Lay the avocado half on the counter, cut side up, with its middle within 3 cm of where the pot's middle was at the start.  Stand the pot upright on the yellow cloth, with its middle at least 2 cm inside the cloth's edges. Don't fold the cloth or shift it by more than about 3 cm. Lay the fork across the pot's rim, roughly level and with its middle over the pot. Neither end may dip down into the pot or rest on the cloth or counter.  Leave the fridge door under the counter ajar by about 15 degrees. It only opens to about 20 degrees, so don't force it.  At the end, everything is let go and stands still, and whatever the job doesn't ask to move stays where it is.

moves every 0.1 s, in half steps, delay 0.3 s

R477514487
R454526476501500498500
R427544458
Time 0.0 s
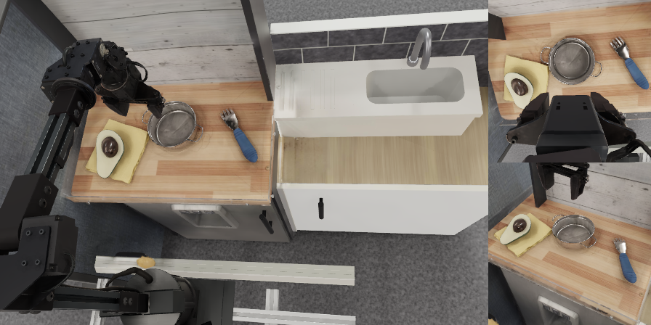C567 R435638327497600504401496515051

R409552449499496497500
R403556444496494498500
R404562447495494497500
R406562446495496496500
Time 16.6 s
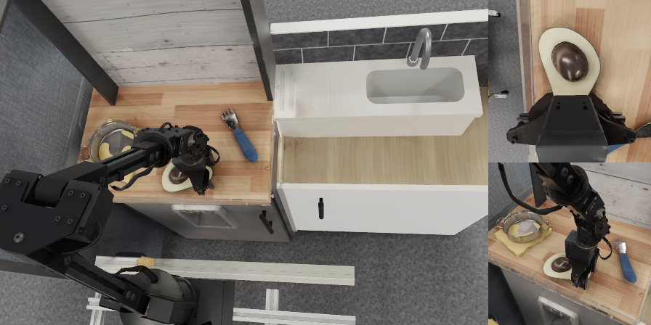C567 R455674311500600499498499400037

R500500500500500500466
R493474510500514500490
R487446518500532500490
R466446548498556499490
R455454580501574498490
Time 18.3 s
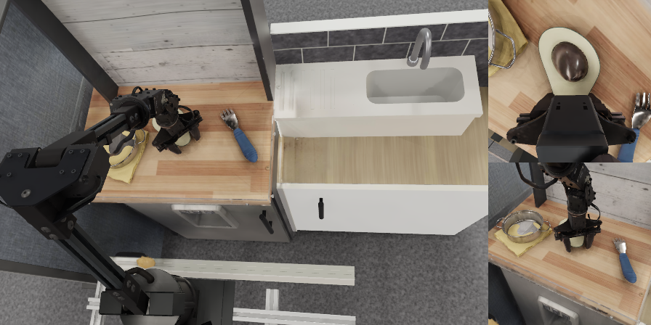C567 R443673328500600500420500440035

R500502500500500500518
R500502500500500500518
R501502498500500500514
hold
R501470503
R502440505
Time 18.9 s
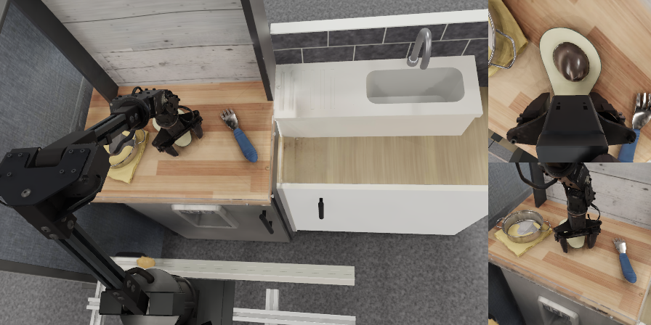C567 R443673328500600499420500440050

R532434502503504499500
R564438506505510498500
R593464500503512499500
R614486497503512499500
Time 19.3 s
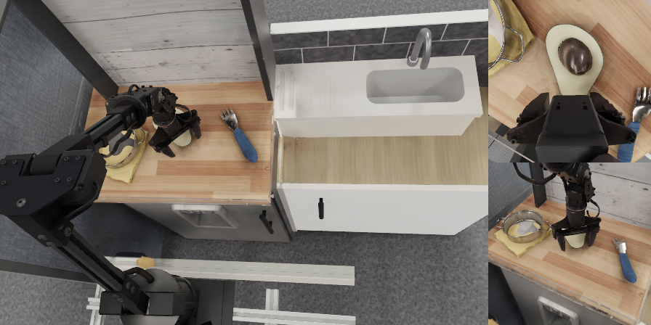C567 R442669326500600497420498440051

R617496492498514499500
R613498492498514499500
R570520494500512500500
R531540495500510500500
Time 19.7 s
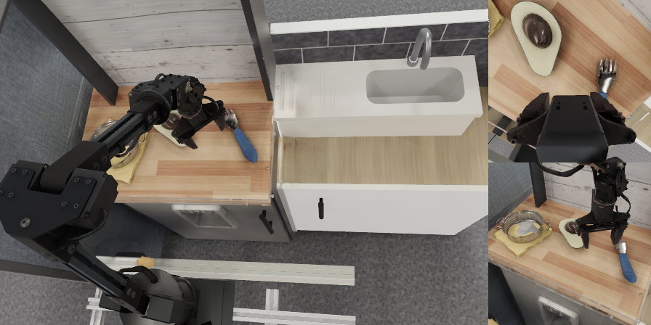C567 R458663326499600500416499445051

R511528496
R505510498
hold
R504500497
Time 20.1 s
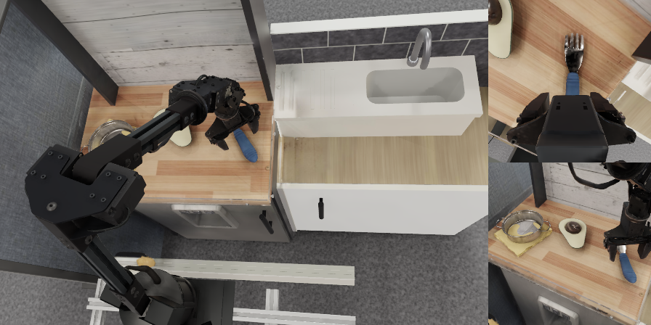C567 R470667326499600499413499451051

R504500497
R504500497
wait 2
R504514500502500501491
R506528496500500500491
R504534495500502500495
R504534495
R504520497
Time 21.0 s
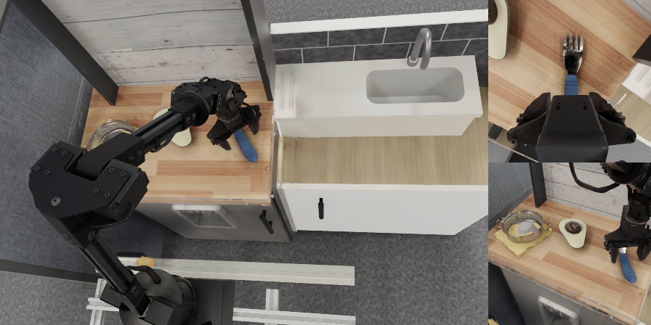C567 R470669326500600500413500450045

R502508496
hold
hold
hold
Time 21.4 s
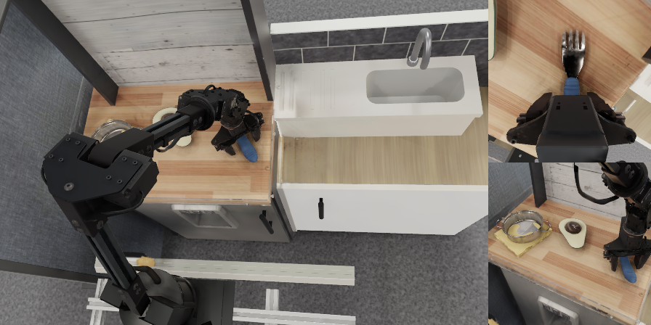C567 R471674326500600500413500451043

hold
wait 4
R500500500499500502460
R498500499499500502460
R500500500500502500473
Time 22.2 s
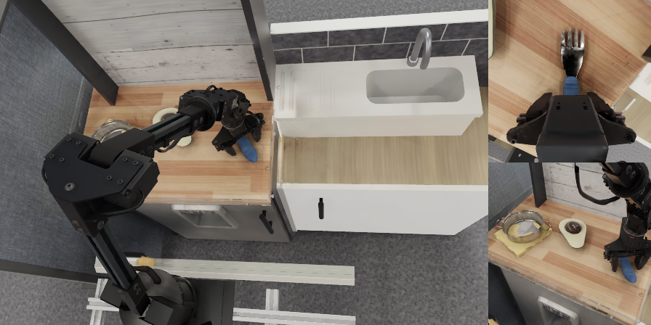C567 R471674325500600500413500451043

R500500500500502500480
R499498502500500500480
R500500500500500500480
R502466501
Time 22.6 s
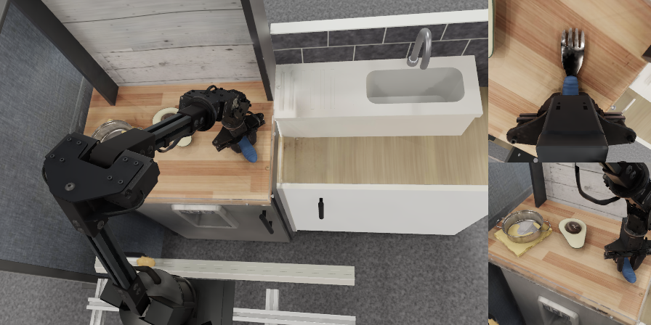C567 R471674325500600500413500450021

R505432504501500498490
R462434501501498498490
R420446501
R391466501504494497490
R374482499501490498490
R374488495498490499490
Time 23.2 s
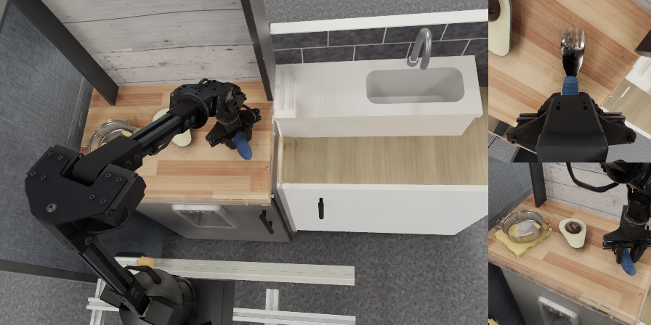C567 R468666324500600500411499453021

R375488493498490499490
R374486495501492498490
R371484496503492499490
R371488496501490498490
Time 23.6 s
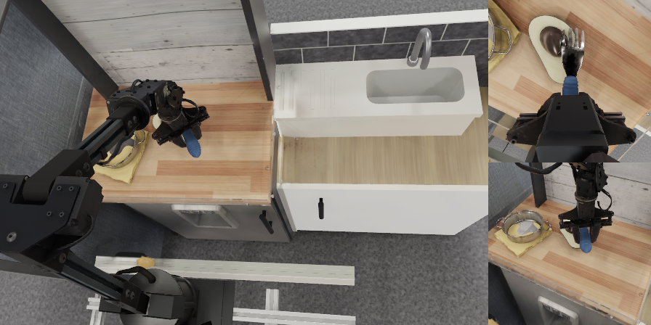C567 R445662325500600500412500453021

R372490494501490498490
R402510500502490501490
R434534499502492501490
R468536498
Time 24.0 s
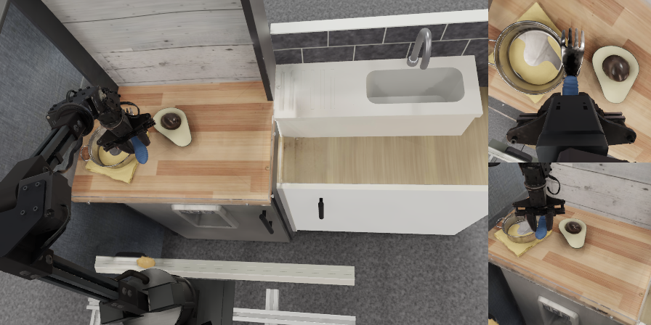C567 R421660323500600499412499453021

R489528499501498498490
R492514498
R493502501
R493500501
